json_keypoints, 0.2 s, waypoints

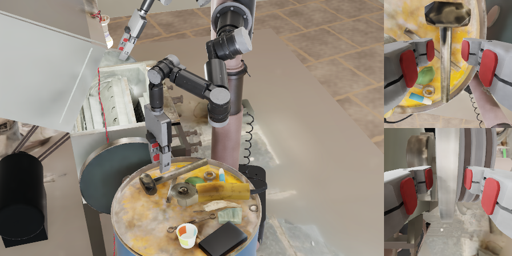R 621 -304 69, 47 18 -86, 36 -93 0, 62. L 238 606 99, 0 -1 -100, 58 -81 0, 55. Base. Head 14 58. Camera -58 1996 1378, 10 -79 -61, -99 -12 0
{"right": {"points": [564.3, -325.9, 172.4, 606.3, -266.0, 68.7, 635.7, -343.0, 68.9]}, "left": {"points": [238.1, 606.6, 219.4, 259.6, 575.3, 99.5, 216.1, 636.4, 99.2]}, "base": [0.0, 0.0, 0.000], "head": [0.246, 1.012]}

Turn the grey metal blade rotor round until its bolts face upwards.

{"right": {"points": [553.8, -326.1, 166.2, 597.6, -265.1, 63.9, 626.6, -342.0, 63.5]}, "left": {"points": [238.0, 606.6, 219.4, 259.5, 575.4, 99.5, 216.1, 636.3, 99.2]}, "head": [0.244, 1.014]}
